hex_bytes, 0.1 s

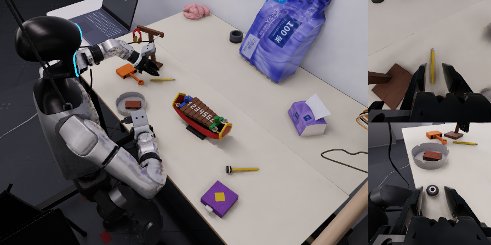R -160 836 719, -26 47 84, 95 0 30, 44. L -112 799 992, 76 65 3, 5 -1 -100, 32. Camera 851, 0 75 66, 100 0 0

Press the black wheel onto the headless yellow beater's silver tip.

80080080080080080077B8008008008008008009FD
